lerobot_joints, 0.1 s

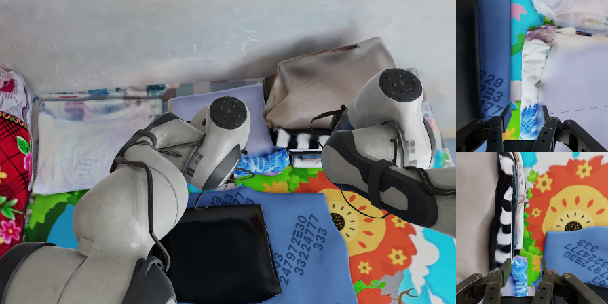R joints 3 12 7 -118 1 143 96, 632 -193 214, 21 5 -98, -98 -6 -21, 48. L joints -11 33 -11 -103 20 148 -131, 667 66 115, 25 2 -97, 96 9 25, 52. Camera 120 83 1106, 51 -2 -86, -5 -100 0
{"right_j1.pos": 3.4, "right_j2.pos": 12.4, "right_j3.pos": 6.6, "right_j4.pos": -118.4, "right_j5.pos": 0.6, "right_j6.pos": 143.2, "right_j7.pos": 95.5, "right_grip.pos": 54, "left_j1.pos": -11.1, "left_j2.pos": 33.0, "left_j3.pos": -10.8, "left_j4.pos": -103.2, "left_j5.pos": 20.2, "left_j6.pos": 147.6, "left_j7.pos": -130.6, "left_grip.pos": 59}

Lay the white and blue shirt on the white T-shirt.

{"right_j1.pos": 3.3, "right_j2.pos": 13.2, "right_j3.pos": 3.6, "right_j4.pos": -116.6, "right_j5.pos": -3.2, "right_j6.pos": 144.2, "right_j7.pos": 100.5, "right_grip.pos": 54, "left_j1.pos": -11.3, "left_j2.pos": 36.6, "left_j3.pos": -10.2, "left_j4.pos": -100.1, "left_j5.pos": 20.7, "left_j6.pos": 147.4, "left_j7.pos": -130.0, "left_grip.pos": 59}
